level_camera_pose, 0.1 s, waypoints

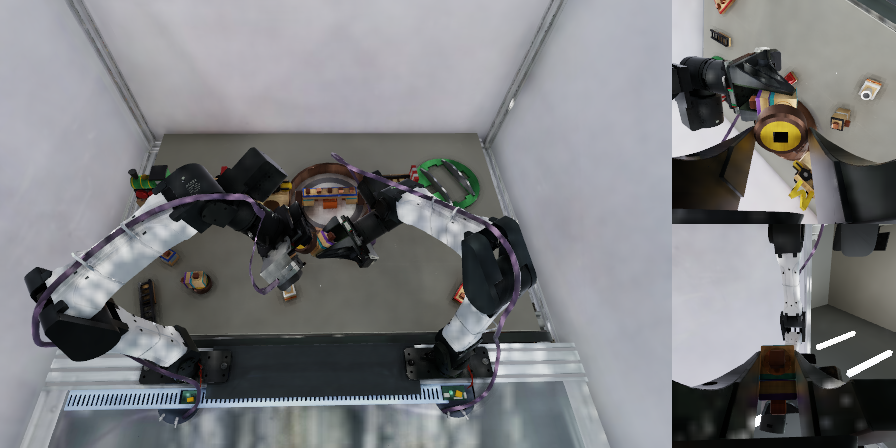R -23 671 371, -84 30 -45, 45 -7 -89, 31. L -58 611 357, 62 79 -3, -72 55 -42, 52. Camera 902, 1 84 54, 100 -2 0
R494668343416530455545493411031 L486653339562579497428555458052

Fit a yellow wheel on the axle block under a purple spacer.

R494668343416530455545493411000 L487655340561579496427554458011
